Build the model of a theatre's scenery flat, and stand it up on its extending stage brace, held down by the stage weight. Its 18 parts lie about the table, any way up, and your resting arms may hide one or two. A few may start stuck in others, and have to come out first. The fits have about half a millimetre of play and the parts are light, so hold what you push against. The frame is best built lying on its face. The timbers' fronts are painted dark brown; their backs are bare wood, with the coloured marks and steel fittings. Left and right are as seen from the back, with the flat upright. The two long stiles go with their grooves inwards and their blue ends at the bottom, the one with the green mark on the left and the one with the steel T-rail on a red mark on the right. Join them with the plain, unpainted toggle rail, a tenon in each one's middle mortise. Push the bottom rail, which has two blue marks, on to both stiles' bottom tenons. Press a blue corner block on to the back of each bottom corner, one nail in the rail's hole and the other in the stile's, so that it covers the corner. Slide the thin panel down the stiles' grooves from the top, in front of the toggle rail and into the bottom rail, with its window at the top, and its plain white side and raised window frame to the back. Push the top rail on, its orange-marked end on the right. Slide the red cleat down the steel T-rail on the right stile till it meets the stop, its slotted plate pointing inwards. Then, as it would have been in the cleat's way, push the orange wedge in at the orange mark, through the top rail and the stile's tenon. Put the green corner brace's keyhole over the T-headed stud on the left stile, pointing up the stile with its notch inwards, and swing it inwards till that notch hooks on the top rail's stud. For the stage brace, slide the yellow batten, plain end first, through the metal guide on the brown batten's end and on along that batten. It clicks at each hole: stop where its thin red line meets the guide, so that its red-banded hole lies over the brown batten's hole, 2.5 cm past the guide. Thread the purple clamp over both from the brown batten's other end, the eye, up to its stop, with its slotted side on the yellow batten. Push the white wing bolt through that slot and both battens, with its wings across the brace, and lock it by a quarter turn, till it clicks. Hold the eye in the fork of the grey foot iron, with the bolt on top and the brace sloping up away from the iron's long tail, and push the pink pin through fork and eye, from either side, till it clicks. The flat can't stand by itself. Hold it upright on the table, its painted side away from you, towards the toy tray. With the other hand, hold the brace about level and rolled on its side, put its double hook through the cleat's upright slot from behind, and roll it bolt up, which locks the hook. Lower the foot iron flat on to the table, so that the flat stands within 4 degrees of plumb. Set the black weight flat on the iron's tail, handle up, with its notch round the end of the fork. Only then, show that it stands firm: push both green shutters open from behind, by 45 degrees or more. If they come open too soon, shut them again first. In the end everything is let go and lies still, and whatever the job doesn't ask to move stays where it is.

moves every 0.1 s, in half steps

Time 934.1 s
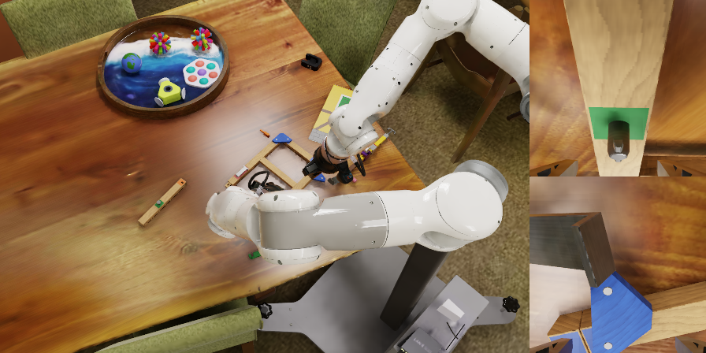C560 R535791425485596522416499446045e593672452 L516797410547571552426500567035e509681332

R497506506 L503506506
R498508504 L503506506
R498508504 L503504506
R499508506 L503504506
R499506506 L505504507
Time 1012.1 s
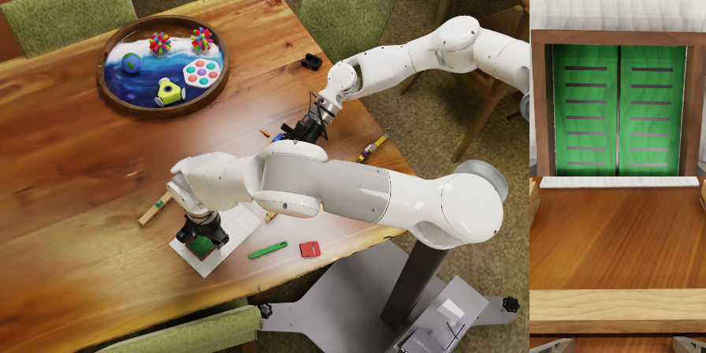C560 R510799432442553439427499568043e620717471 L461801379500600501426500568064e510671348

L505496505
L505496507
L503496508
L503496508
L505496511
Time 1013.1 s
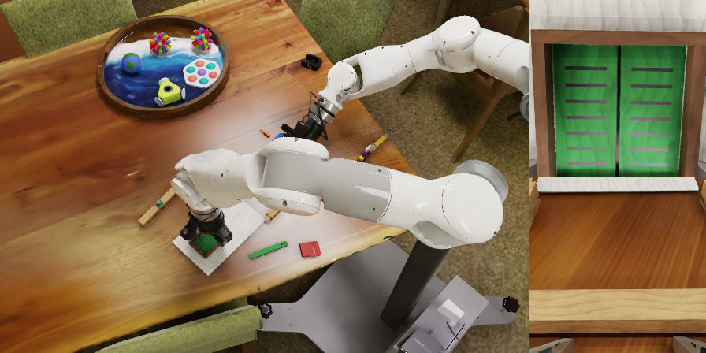C560 R510799432442553439427499568043e620717471 L464800381500600500426500568064e511670348

L503494510
L501496508
L501498508
L501498508
L499498506
hold
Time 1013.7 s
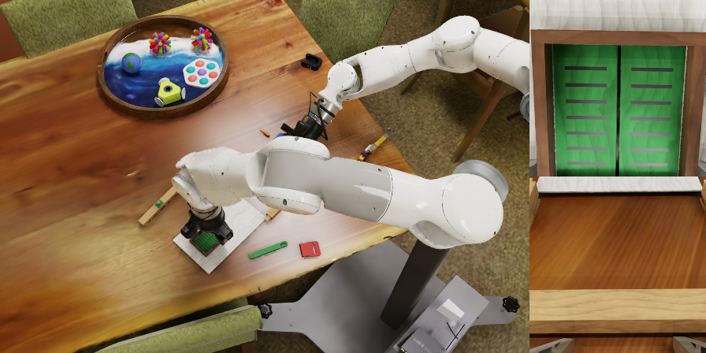C560 R510799432442553439427499568043e620717471 L464800382500600500426500568064e511670349

hold
L502498504
L503498504
L503500506
L503502504
L503502504
L506504503
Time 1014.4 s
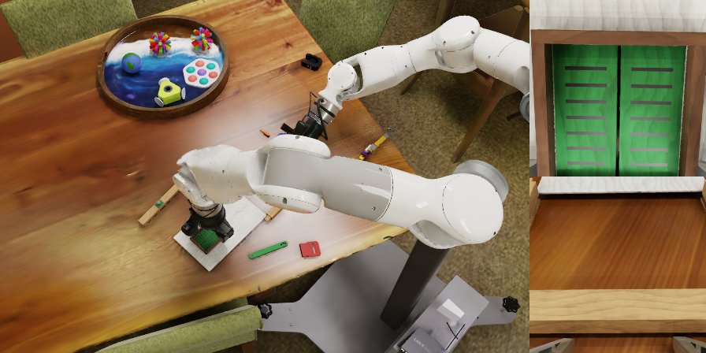C560 R510799432442553439427499568043e620717471 L464799383499600501426499568064e511669349

L506504503
L508504503
L508504503
L508504503
L505502505
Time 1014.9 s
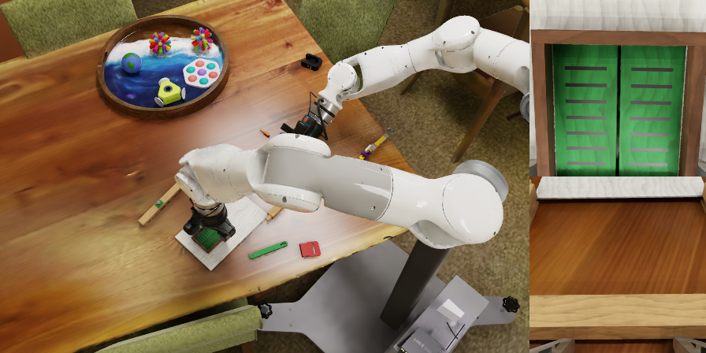C560 R510799432442553439427499568043e620717471 L465800384499600500426499568064e511669350

L505502505
L505502505
L506502503
L505502505
L505502505
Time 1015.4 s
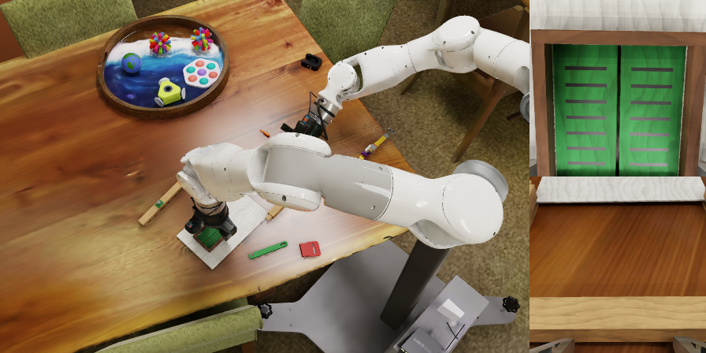C560 R510799432442553439427499568043e620717471 L466800385500600500426499568064e511669350

L504500502
hold
hold
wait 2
L509500509
L516500518
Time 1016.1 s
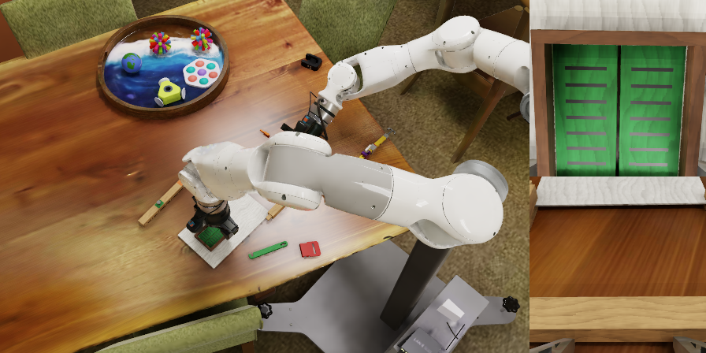C560 R510799432442553439427499568043e620717471 L467800386500600500426500567064e511669350

L519500524
L519500522
L519502522
L519502522
L520500521
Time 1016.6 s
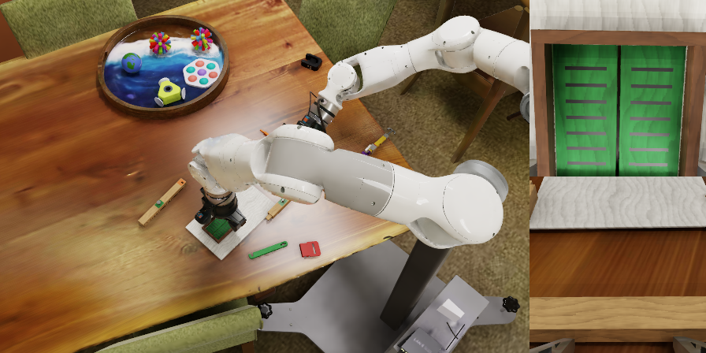C560 R510799432442553439427499568043e620717471 L472800391500600500426499567064e512668353

L520500521
L519500522
L520500521
L520500521
L519500522
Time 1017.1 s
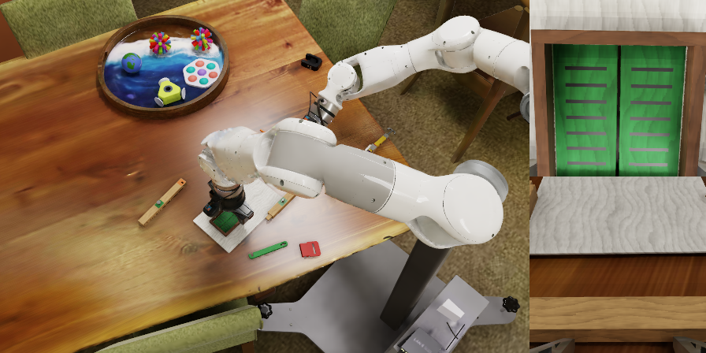C560 R510799432442553439427499568043e620717471 L477800396500600500426499567064e513667355

L521500523
L522500521
L520500521
L519500522
L519500522
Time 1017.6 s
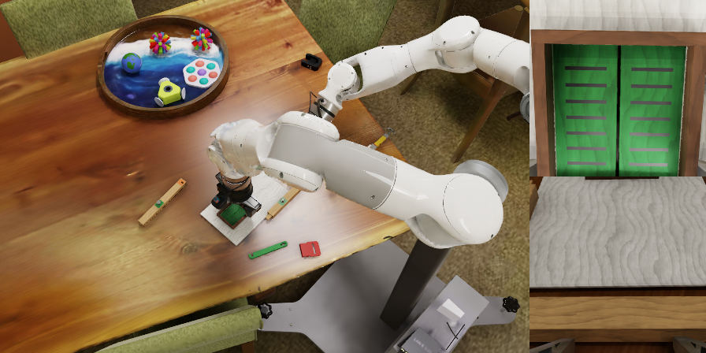C560 R510799432442553439427499568043e620717471 L481800401499600500426499567064e514666358

L521502523
L522502521
L524502521
L522502521
L522502521
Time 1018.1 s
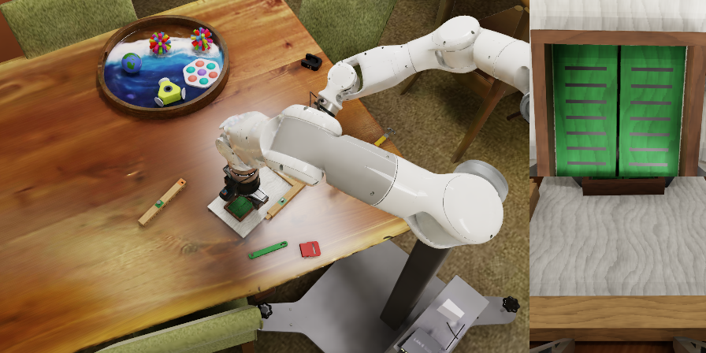C560 R510799432442553439427499568043e620717471 L486800407499600501426499567064e515665361

L524502521
L524502521
L522502521
L522504521
L515504512
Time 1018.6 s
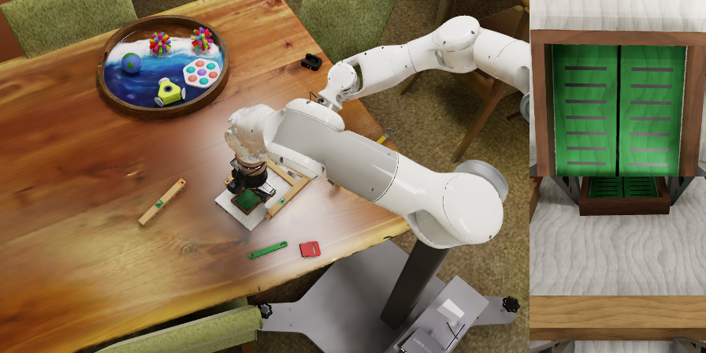C560 R510799432442553439427499568043e620717471 L491800412499600501426499568064e516665364

L515502512
L516502514
L516502514
L515502512
L513502512
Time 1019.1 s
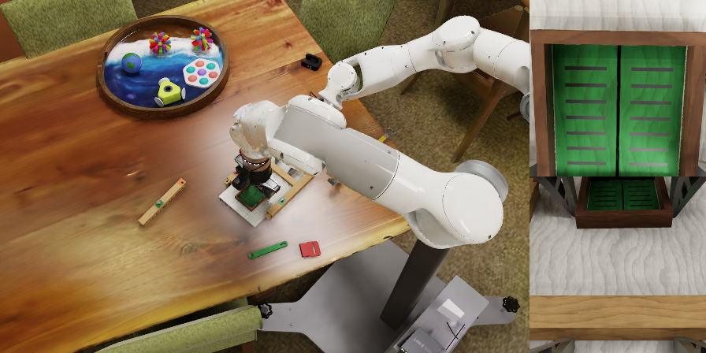C560 R510799432442553439427499568043e620717471 L493800415499600500426499567064e516665365

L513502510
L509504507
L507502505
L507502507
L505502507
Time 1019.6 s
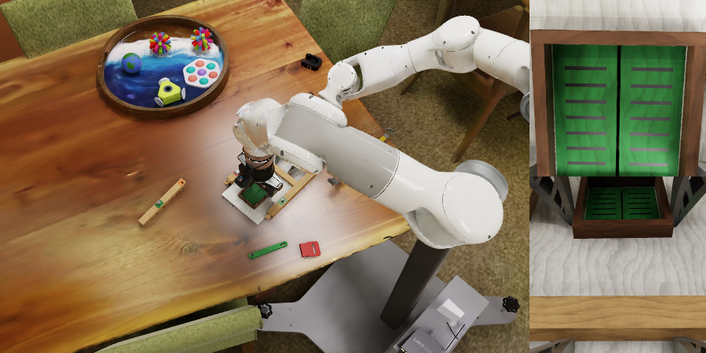C560 R510799432442553439427499568043e620717471 L495800416500600500426499568064e517665366

L507502507
L505502505
L507502507
L507502507
L507502507
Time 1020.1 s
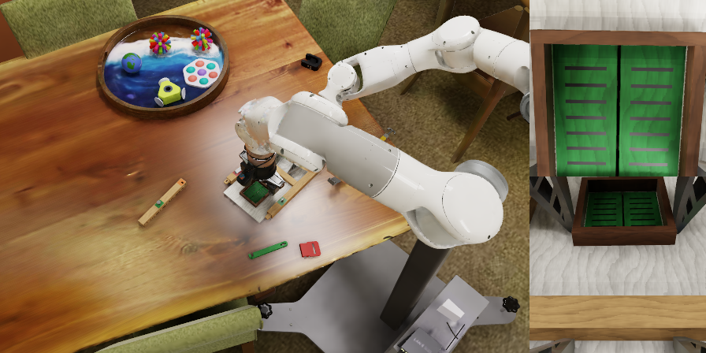C560 R510799432442553439427499568043e620717471 L496800418500600501426499568064e517666367

L507502505
L507502505
L507502507
L507502507
L507502507
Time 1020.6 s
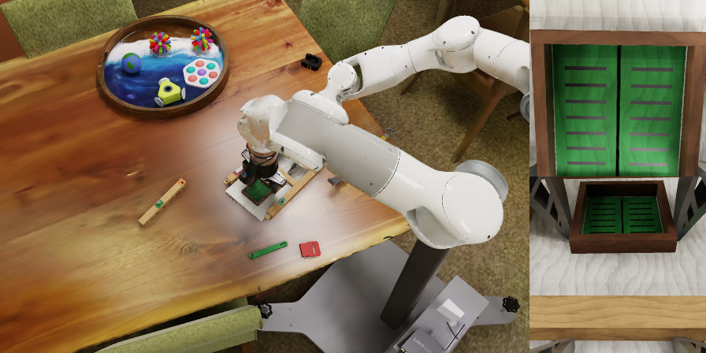C560 R510799432442553439427499568043e620717471 L498800419500600500426499568064e517666368

L505502507
L507502507
L505502507
L507502507
L507502507
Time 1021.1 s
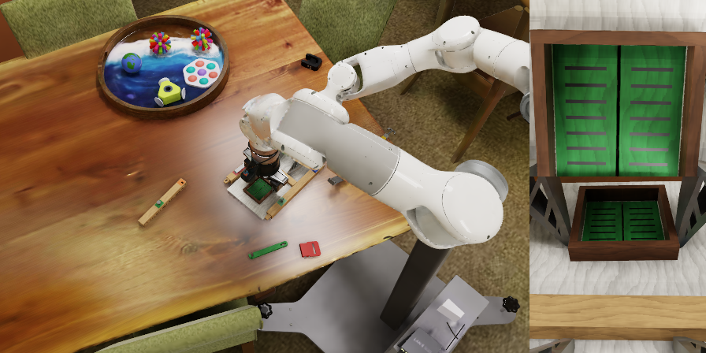C560 R510799432442553439427499568043e620717471 L499800420500600500426499568064e518666369

L507502507
L507502507
L507502507
L505502505
L504502502
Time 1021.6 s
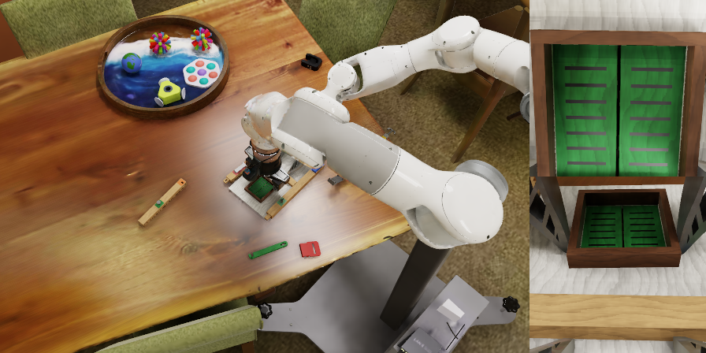C560 R510799432442553439427499568043e620717471 L500800421500600500426499568064e518666370

hold
hold
L504502502
hold
L502502502
L502502502
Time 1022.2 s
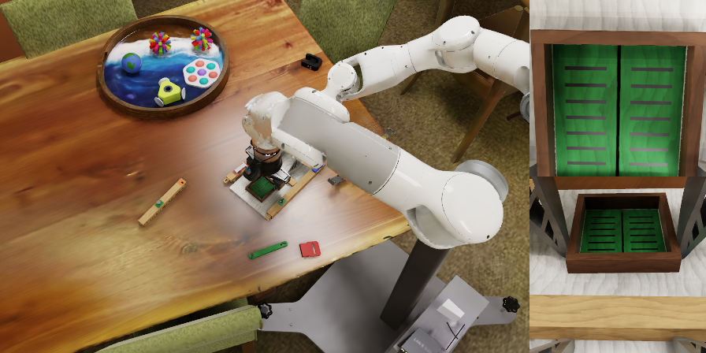C560 R510799432442553439427499568043e620717471 L500800422500600501426499568064e518666370

L504500502
L504500502
L504500502
L504500502
L506502503
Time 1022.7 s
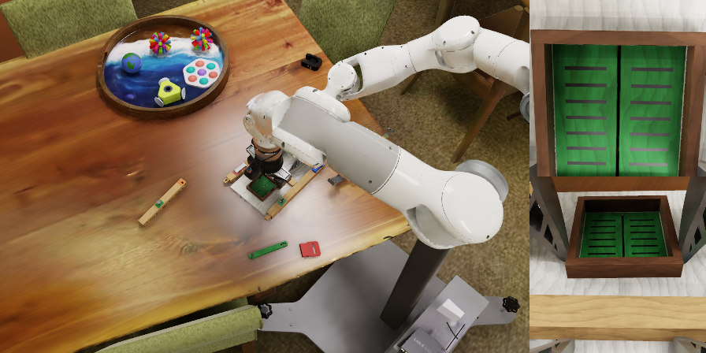C560 R510799432442553439427499568043e620717471 L501800423500600501426499568064e518666370

L506502503
L504500502
L504500502
L506500503
L506500503
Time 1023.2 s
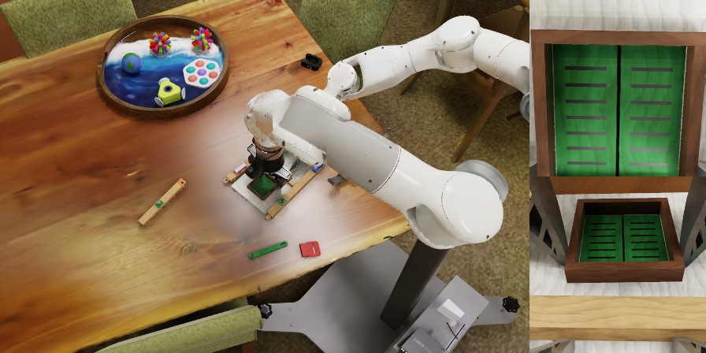C560 R510799432442553439427499568043e620717471 L501800423499600500426499568064e518666371

L506500503
L506502503
L504502502
hold
hold
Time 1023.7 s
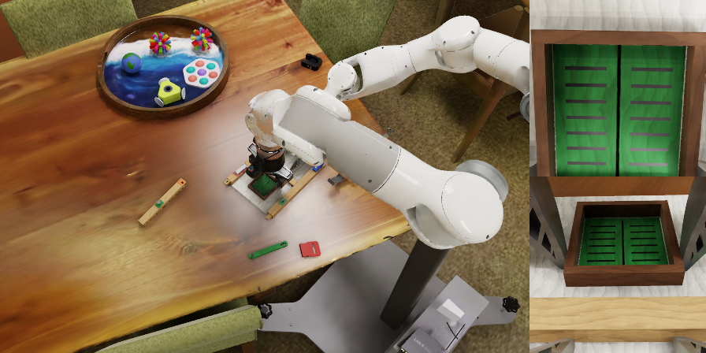C560 R510799432442553439427499568043e620717471 L502800424500600501426499568064e518666371

hold
L502500500500500500514
L502500500500500500513
L500500500500500500511
L496500498
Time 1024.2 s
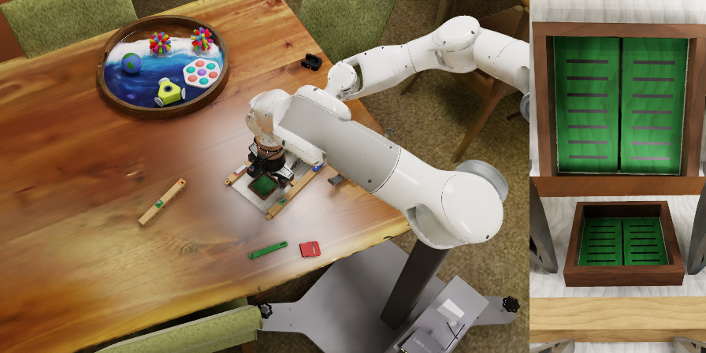C560 R510799432442553439427499568043e620717471 L503800424500600501426499568075e519666371

L496500498
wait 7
L498480500
L498462500
L500438502502500500463
L504428498500500500463
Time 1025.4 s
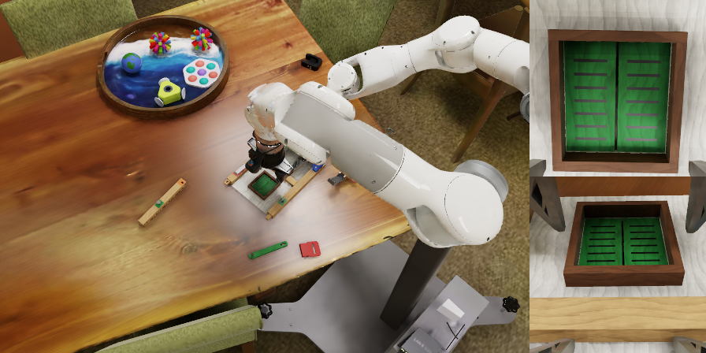C560 R510799432442553439427499568043e620717471 L502791424499600501426499567054e519661369

L502454500500500500476
L504488500500500498494
L506502497
L504500498
L504500498
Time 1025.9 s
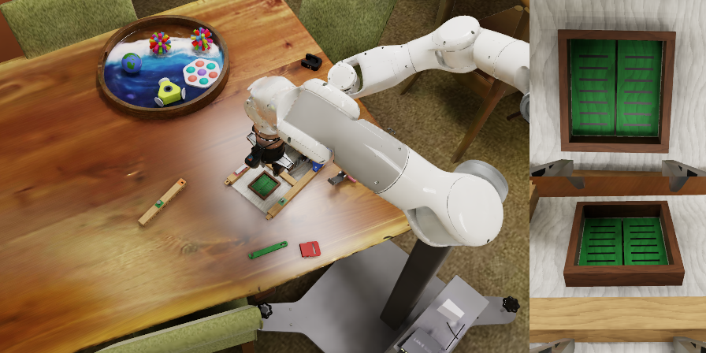C560 R510799432442553439427499568043e620717471 L502787424499600501426499567039e520658366

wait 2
L471500507506500503500e493506491
L389498517519498512500e478522469
L286492506531492526500e461542439
L221486458534488534500e456554418
L216484401528486538500e462556411
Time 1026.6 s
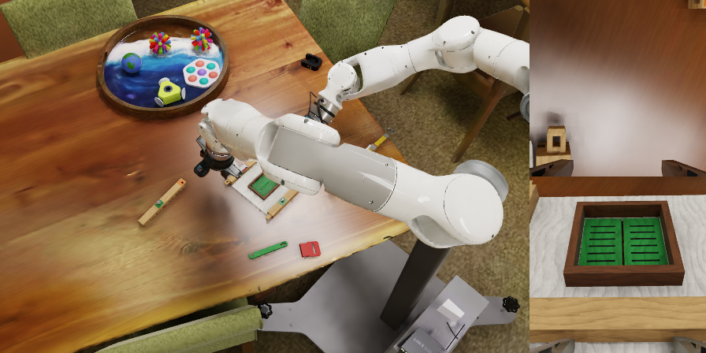C560 R510799432442553439427499568043e620717471 L458785421481596522427471562039e513666355

L264486369514486534500e473550420
L352490393505490523500e486534448
L441494455503496508500e494514479
L489498495
hold
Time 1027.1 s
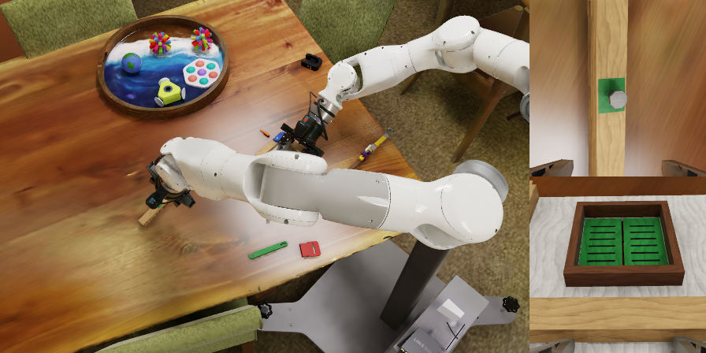C560 R510799432442553439427499568043e620717471 L432784404468591525428459556039e510672345

hold
L500498504
L500498504
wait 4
L498510502500500500490
L494522501500500500490
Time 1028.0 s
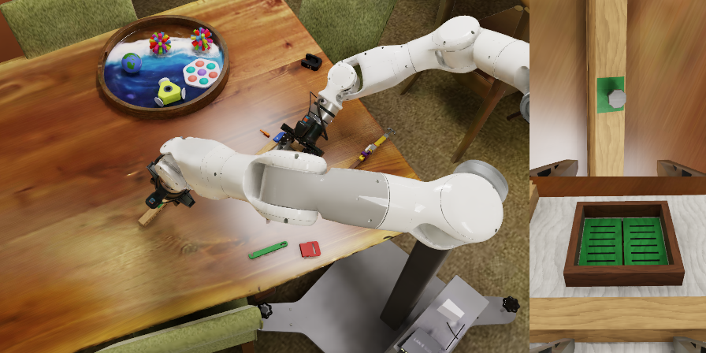C560 R510799432442553439427499568043e620717471 L432785404468591525428459556033e510673346

L494526501500500500494
L492522503
L494512503
L494512503
L492516503
